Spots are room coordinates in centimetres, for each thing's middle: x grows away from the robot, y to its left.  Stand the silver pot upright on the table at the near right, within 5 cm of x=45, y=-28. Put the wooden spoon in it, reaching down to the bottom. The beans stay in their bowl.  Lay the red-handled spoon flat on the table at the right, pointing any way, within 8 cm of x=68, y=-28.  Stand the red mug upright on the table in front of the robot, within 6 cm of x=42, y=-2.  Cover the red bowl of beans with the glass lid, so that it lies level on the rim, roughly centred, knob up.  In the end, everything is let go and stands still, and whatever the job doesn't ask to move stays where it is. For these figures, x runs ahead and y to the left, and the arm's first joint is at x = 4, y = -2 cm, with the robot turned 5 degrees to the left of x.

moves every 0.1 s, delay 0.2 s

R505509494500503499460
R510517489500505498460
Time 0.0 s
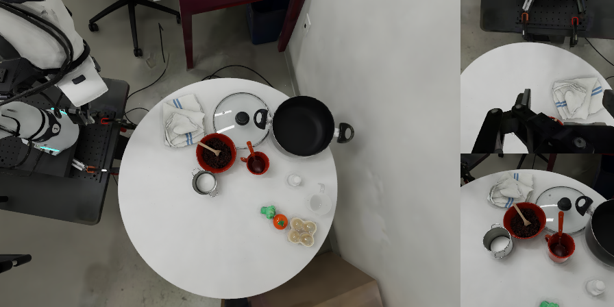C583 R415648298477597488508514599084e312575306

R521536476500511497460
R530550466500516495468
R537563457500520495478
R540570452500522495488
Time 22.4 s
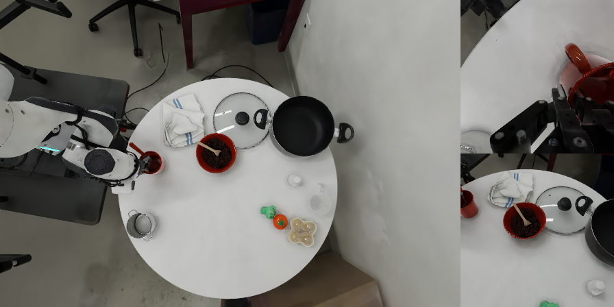C583 R414745264498600501571501570019e365582285

R496490501499500498510
R492481503
R490461505
R487443507
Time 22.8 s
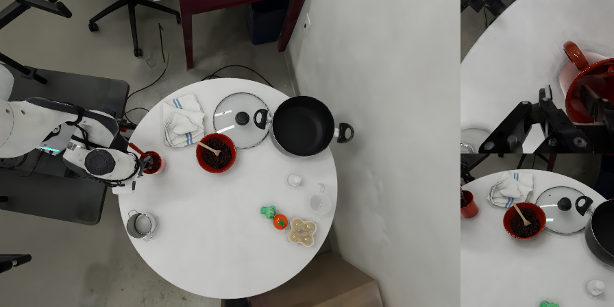C583 R414744264499600500571500570038e362581286

R489438514507500506500
R490440521514500513500
R495450528521501520500
R503459530526501524500
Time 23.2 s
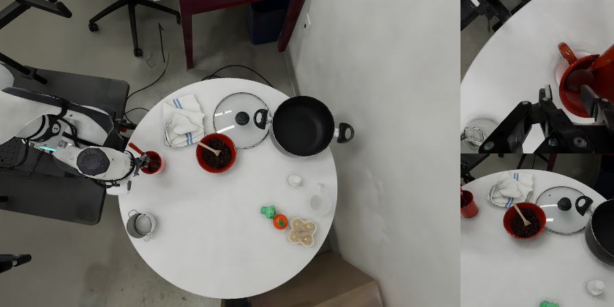C583 R412730266493600506571501570038e352576290

R506473525524501523500
R508484518521501520500
R505498508513500514500
R502505501507500509500
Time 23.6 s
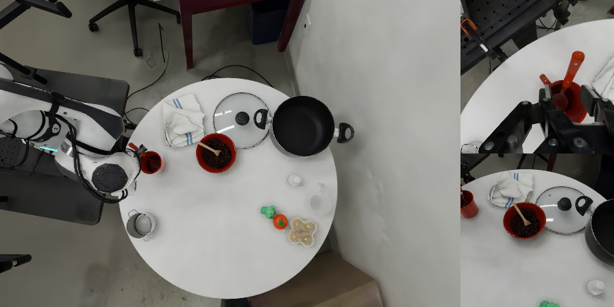C583 R413716276473591531572498569038e349575292

R499508497503500505500
R498505496501501503500
R497503496
R497501496
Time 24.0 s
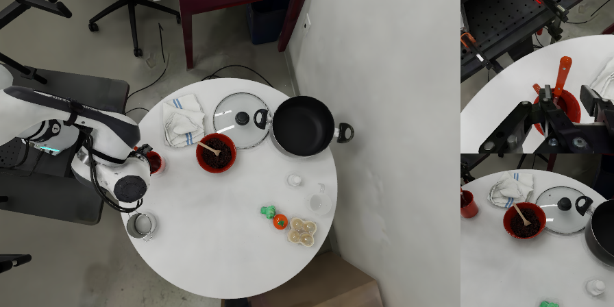C583 R414717278467587536572498570038e356577290

R498501497
R499501498
hold
hold
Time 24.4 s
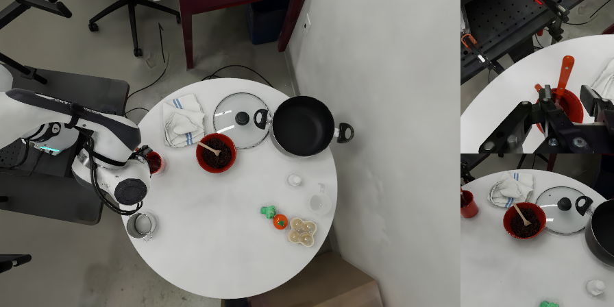C583 R414717277466587537572499569038e356578289

hold
hold
hold
hold
